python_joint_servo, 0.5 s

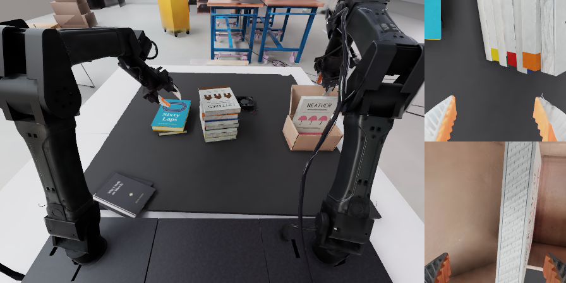R joints -7 128 138 -83 9 75, 468 -403 231, 27 -21 -94, -96 -5 -26, 57. L joints -8 111 101 -58 30 -19, 428 129 197, 21 -54 -81, 0 -83 56, 48. Camera -132 -9 539, 72 0 -70, 0 -100 0
right.servo_j([-0.117, 2.227, 2.400, -1.441, 0.154, 1.314])
right.gripper.move(0.057)
left.servo_j([-0.134, 1.945, 1.767, -1.019, 0.531, -0.329])
left.gripper.move(0.048)

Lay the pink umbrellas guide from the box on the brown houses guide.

right.servo_j([-0.143, 2.271, 2.435, -1.466, 0.143, 1.330])
right.gripper.move(0.058)
left.gripper.move(0.047)
